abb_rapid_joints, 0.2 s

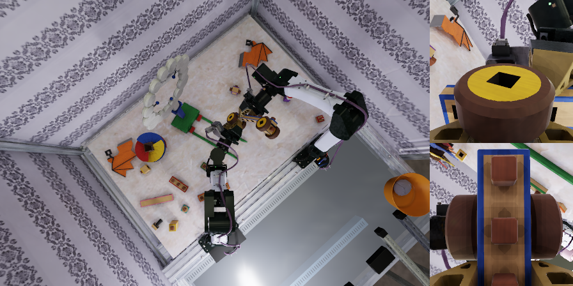R joints 5 105 76 -53 -68 59, 333 -116 164, -5 92 -39, -77 -28 -57, 31. L joints -37 119 49 71 30 -55, 341 -82 138, 35 -94 1, -54 -20 82, 31. Camera 259 98 950, 9 -6 -99, -65 -76 -1
T_ROB_R: MoveAbsJ [5.0,104.9,75.8,-52.9,-67.6,59.4], vmax, fine, tool0;
T_ROB_R: g_MoveTo 31.2;
T_ROB_L: MoveAbsJ [-37.2,119.3,49.4,71.1,30.3,-55.2], vmax, fine, tool0;
T_ROB_L: g_MoveTo 31.2;

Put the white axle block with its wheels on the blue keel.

T_ROB_R: MoveAbsJ [5.0,105.0,75.7,-53.3,-67.9,59.3], vmax, fine, tool0;
T_ROB_R: g_MoveTo 0.0;
T_ROB_L: MoveAbsJ [-37.4,119.3,49.5,70.9,30.1,-55.2], vmax, fine, tool0;
T_ROB_L: g_MoveTo 0.0;
